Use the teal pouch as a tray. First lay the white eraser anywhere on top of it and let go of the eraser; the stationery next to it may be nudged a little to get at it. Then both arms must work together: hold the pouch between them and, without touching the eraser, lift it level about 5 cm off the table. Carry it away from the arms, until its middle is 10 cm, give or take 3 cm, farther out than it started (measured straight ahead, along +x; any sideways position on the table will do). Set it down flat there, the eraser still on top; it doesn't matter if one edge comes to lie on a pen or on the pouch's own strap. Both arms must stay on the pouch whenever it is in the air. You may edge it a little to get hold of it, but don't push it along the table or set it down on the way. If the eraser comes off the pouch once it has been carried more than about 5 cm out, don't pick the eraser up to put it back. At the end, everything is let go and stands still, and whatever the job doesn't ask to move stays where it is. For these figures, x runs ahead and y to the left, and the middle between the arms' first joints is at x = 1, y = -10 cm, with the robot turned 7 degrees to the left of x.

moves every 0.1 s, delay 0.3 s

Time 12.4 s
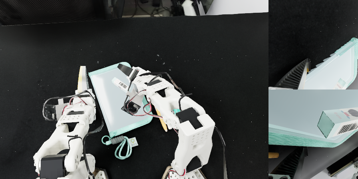C563 R498630326481577561417454531068 L469629310501582558492443582113

R504505498 L500505495497500500500
R504505498 L501505495497500500500
R503505498 L501505495497500500500
R502504499 L500504496
R502503499 L500503496
R502503499 L500503497
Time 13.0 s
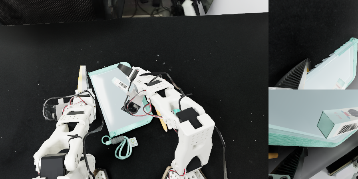C563 R498630326480576562417454530068 L469629310501581558492442581113

R502503499 L500503497
R502502499 L500503497
R501502499 L500503497
R501502499 L500503497
L500503497
L500504496
L500503497
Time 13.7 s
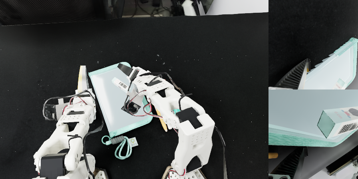C563 R498630327480576562417453530068 L469629310501581558492442581113

R497498497500499500500 L503500498498502500500
R493496495500497500500 L507497500498504500500
R489497492500495500500 L510498502498506500500
R486497491500494500500 L511498505499506500500
R485497491500494501500 L509498506500505500500
R485497492501494501500 L507498506501504500500
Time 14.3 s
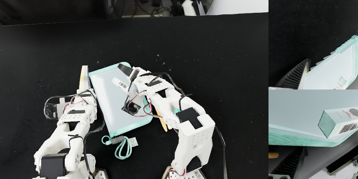C563 R498630326480576562417454530068 L471629310503583556495444583113

R488497494501495501500 L505498504
R488497494500496501500 L505498504
R488494495500496501500 L504495504
R488492496501495500500 L504492504
R486485498501495500500 L504485506502503500500
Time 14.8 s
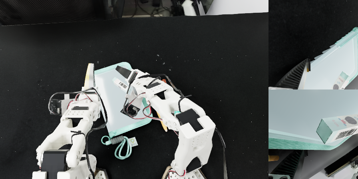C563 R497630325479576562416454528068 L473629311505584555498445584113

R485478501501496501500 L504478509503503500500
R485470502504496502500 L503470511505502500500
R487464502505496503500 L503463513509501500500
R487459504507497504500 L503461513510502500500
R487459503507497504500 L503461512510502500500
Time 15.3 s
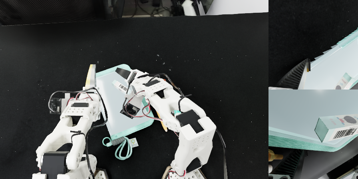C563 R497630323481581555414459531068 L474629308506589544500456590113

R487466502506496503500 L503466511510502500500
R487472501506496503500 L503472510510501500500
R487478500506496503500 L503478510510501500500
R488482500506496503500 L503482510509501500500
R487484500506496503500 L503483509509501500500
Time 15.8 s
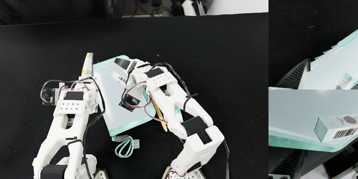C563 R497619323482582555415459532068 L474619309506590544500456590113

R487485500506496503500 L503484509509501500500
R488486499505496503500 L503485509509502500500
R488485499505496503500 L503485508509501500500
R489489499504496502500 L503488507507501500500
R489490498504496502500 L503489507507501500500
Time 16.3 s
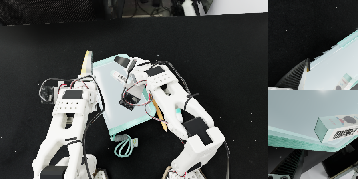C563 R497618324481581556415458532068 L474617309506589545500455589113

R489491498503496502500 L503489506506501500500
R490494498503497501500 L502491505505501500500
R491495497502497501500 L502492505505501500500
R491495497502497501500 L502492505505501500500
R490494498502497501500 L503491505505501500500
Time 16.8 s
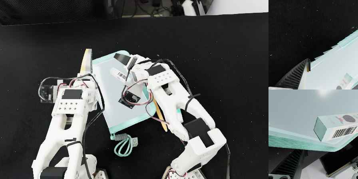C563 R497616325480579558415457531068 L474616310506588547500453588113

R491494501503497501500 L503492508505502501500
R492496503502498502500 L502492512504504502500
R493498509502501503500 L502493521503506503500
R493499514501503504500 L503493527503508504500
R493501518500505505500 L503494533503510505500
R494500521501506505500 L503494536503511506500
R494501520501506506500 L503496536502511506500
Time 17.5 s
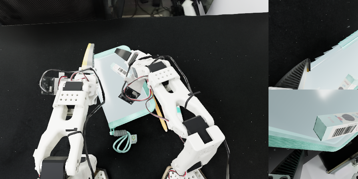C563 R497614328481577561417454532068 L474616315506589546506454589113

R493501520501506506500 L504497535502510505500
R492504518501505505500 L505501531502509504500
R492506516502504505500 L505505527502509504500
R491511511502502504500 L505511520502507503500
R490513508502501504500 L505515515502506502500
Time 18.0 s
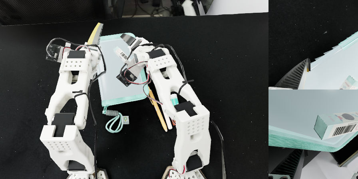C563 R499616340484575564428447544068 L473616331505589544525456586113

R490507504502500503500 L505509509501504501500
R490503504503499502500 L505509506501503501500
R490503505504499502500 L505512505501503501500
R490503504504499503500 L505514504500503501500
R490500503504499502500 L505511502
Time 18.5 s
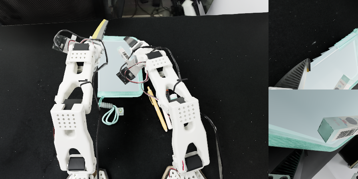C563 R500625344486578561433447551068 L473621340505589546533456583113

R491498503504498502500 L504508501
R491499502504498502500 L504510499
R491499502504498502500 L504511499499503501500
R491498500503498502500 L505509498498503501500
R493500500 L504508496
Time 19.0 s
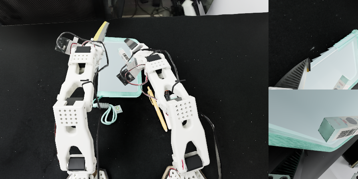C563 R500629346485576563434445551068 L473625342504588548534453582113

R494501500502499501500 L503509496498501500500
R494501499 L503507497
R494500499 L503503498
R494500499 L503502498
R494500499 L503502498
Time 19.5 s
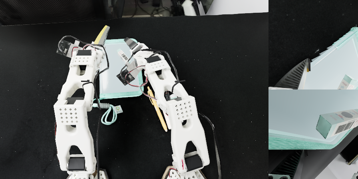C563 R500629347485574566435442549068 L473628341504588547535455582113

R494501498 L503502498
R494500498 L503502498
R494500498 L503501499
R495500499 L503501499
R496500499 L502501499
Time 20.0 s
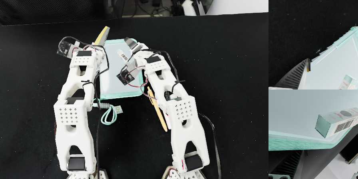C563 R500629347485573566435442549068 L473629341504588547535455582113

R497500499 L502501499
R497501499 L502500499
R497500499 L502501499
R498500499
R498500499
R502500501500501500500 L497501499500499500500
R507500502500502500500 L493501498500498500500
R511501504500504500500 L490501497500497500500
R515501505500505500500 L487502496499495500500
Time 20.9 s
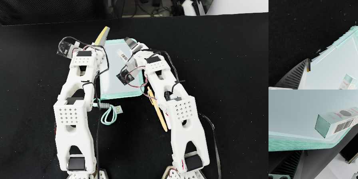C563 R499629347484573567436441549068 L473629341504588547535455582113

R518496506500506500500 L483498496499494500500
R521491506500507500500 L480491497500493500500
R526480504500508500500 L478479495501492500500
R530468503501509500500 L477468493502492500500
R533462502502509500500 L476468488501492500500
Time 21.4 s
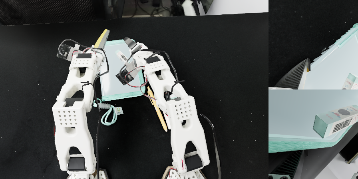C563 R499629347484573566436441549068 L473630339504589545535456583113

R533465499502509500500 L477471485500492500500
R534476499502510500500 L479479488500492500500
R531483501502509500500 L481486492501493500500
R528490503501508500500 L483494495500494500500
R525492505502508500500 L485497498500494500500
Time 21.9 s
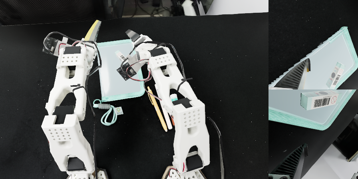C563 R501617344485574565437442551068 L469616334502589546531455584113

R523494505501507500500 L487498498500495500500
R523494506502507500500 L487498499500495500500
R523495506502507500500 L486498499500495500500
R523493506502507500500 L487498499501495500500
R516495504501505500500 L492498500501497500500
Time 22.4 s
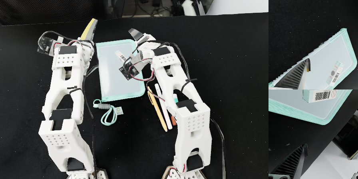C563 R503616343487575565437443553068 L468614333502589546530455584113

R509497503501503500500 L495498500
R506499501 L496499500
R504499501 L498500500
R503500500
hold
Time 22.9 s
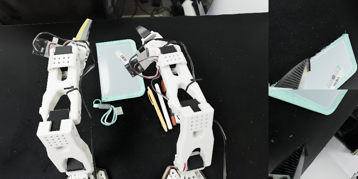C563 R508615344490574567440442555068 L465614332500589546526456586113

hold
hold
hold
hold
hold
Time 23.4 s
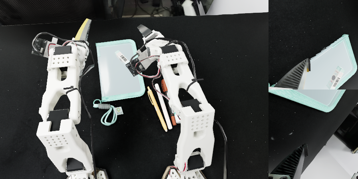C563 R509614345490573567441442556068 L465614332500589546526456586113

hold
hold
hold
hold
hold
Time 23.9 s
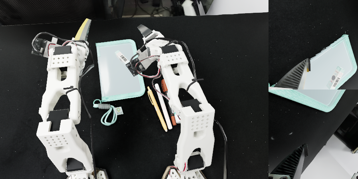C563 R509614345490573567441442556068 L465614332500589546526456586113

hold
hold
hold
hold
hold
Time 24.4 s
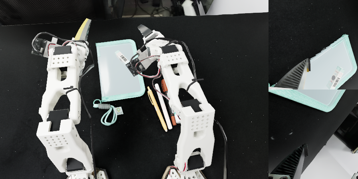C563 R509614345490573567441442556068 L465614332500589546526456586113

done
